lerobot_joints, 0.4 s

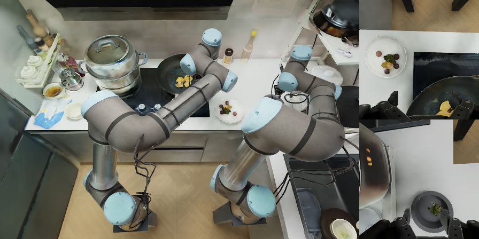R joints 54 -78 101 -120 -101 -32, 521 -553 191, 0 -22 -98, 8 97 -22, 56. L joints 44 -65 72 -105 -87 -45, 588 -128 255, 12 -6 -99, 1 100 -6, 88. Camera -97 48 1067, 50 -2 -87, -5 -100 0
{"right_j1.pos": 54.0, "right_j2.pos": -78.0, "right_j3.pos": 100.5, "right_j4.pos": -119.9, "right_j5.pos": -100.6, "right_j6.pos": -32.1, "right_grip.pos": 63, "left_j1.pos": 43.7, "left_j2.pos": -65.0, "left_j3.pos": 72.5, "left_j4.pos": -104.7, "left_j5.pos": -87.5, "left_j6.pos": -45.4, "left_grip.pos": 100}

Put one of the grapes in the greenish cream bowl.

{"right_j1.pos": 54.0, "right_j2.pos": -78.0, "right_j3.pos": 100.5, "right_j4.pos": -119.9, "right_j5.pos": -100.6, "right_j6.pos": -32.1, "right_grip.pos": 64, "left_j1.pos": 36.6, "left_j2.pos": -49.2, "left_j3.pos": 62.2, "left_j4.pos": -105.6, "left_j5.pos": -89.2, "left_j6.pos": -53.3, "left_grip.pos": 100}
